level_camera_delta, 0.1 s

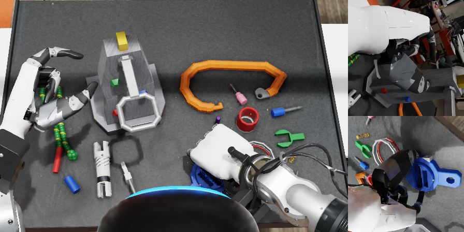R 91 849 276, 0 100 0, -71 0 70, 71, tips 6 56 185, -4 144 181, -14 82 116, -32 84 115, -51 89 116. L -114 633 364, 88 -1 48, 47 18 -86, 41, tips -2 -68 185, -12 -127 180, -21 -81 116, -38 -83 114, -56 -87 113. Camera 861, 3 91 42, 100 -3 0

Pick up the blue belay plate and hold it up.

R500500500500500500454m500500500 L500500500500500500499t500500500i500499500
